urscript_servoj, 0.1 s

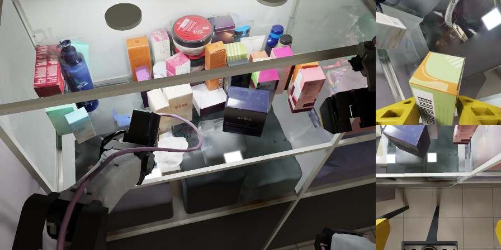R joints -21 63 91 -91 -10 -18, 194 -274 313, 48 -1 -88, -2 -100 0, 94. L joints -24 87 47 -26 -29 16, 327 171 72, 52 29 -80, -40 -75 -53, 32. Camera -101 97 820, 55 -12 -83, -22 -98 0
servoj([-0.3695, 1.0993, 1.5890, -1.5824, -0.1686, -0.3109]) # right
rq_move(0) # right
servoj([-0.4189, 1.5188, 0.8220, -0.4506, -0.5032, 0.2791]) # left
rq_move(168) # left

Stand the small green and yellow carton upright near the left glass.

servoj([-0.4339, 1.4170, 0.7374, -0.2693, -0.5919, 0.0938]) # left
rq_move(197) # left
